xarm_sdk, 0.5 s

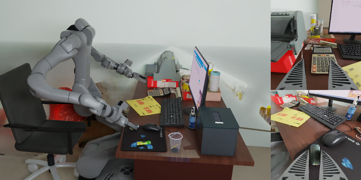R 367 -263 22, 48 59 -64, 77 -64 -1, 35. L 379 386 115, 89 10 -44, 11 -99 0, 79. Camera 548 -1760 810, -11 93 -34, 99 11 0
right.set_servo_cartesian([366.5, -262.9, 21.9, -179.4, -50.0, 50.0])
right.set_gripper_position(247)
left.set_servo_cartesian([378.8, 386.0, 115.0, -179.9, -63.9, 6.3])
left.set_gripper_position(559)

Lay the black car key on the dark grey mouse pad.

right.set_servo_cartesian([368.3, -263.9, 22.0, -180.0, -50.0, 50.6])
right.set_gripper_position(225)
left.set_servo_cartesian([379.3, 385.4, 115.5, -180.1, -63.8, 6.7])
left.set_gripper_position(550)
